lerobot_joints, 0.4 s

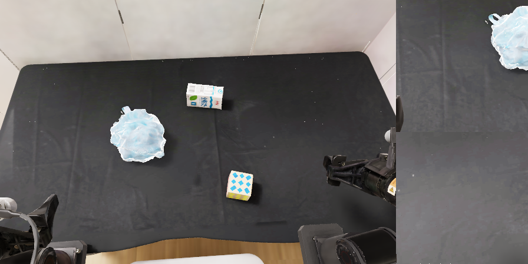R joints 11 28 -25 -15 56 24, 157 -320 194, 60 -7 -80, -15 -99 -3, 99. L joints 2 1 -29 -5 70 3, 95 293 247, 79 -4 -61, -3 -100 2, 99. Camera -6 3 684, 45 -2 -89, -5 -100 0
{"right_j1.pos": 10.7, "right_j2.pos": 28.4, "right_j3.pos": -25.2, "right_j4.pos": -14.7, "right_j5.pos": 55.6, "right_j6.pos": 23.6, "right_grip.pos": 100, "left_j1.pos": 1.6, "left_j2.pos": 1.0, "left_j3.pos": -28.7, "left_j4.pos": -5.0, "left_j5.pos": 69.7, "left_j6.pos": 2.8, "left_grip.pos": 100}

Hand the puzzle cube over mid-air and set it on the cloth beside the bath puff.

{"right_j1.pos": 28.2, "right_j2.pos": 51.5, "right_j3.pos": -31.0, "right_j4.pos": -17.5, "right_j5.pos": 60.3, "right_j6.pos": 48.3, "right_grip.pos": 100, "left_j1.pos": 1.6, "left_j2.pos": 1.0, "left_j3.pos": -28.7, "left_j4.pos": -5.0, "left_j5.pos": 69.7, "left_j6.pos": 2.8, "left_grip.pos": 100}
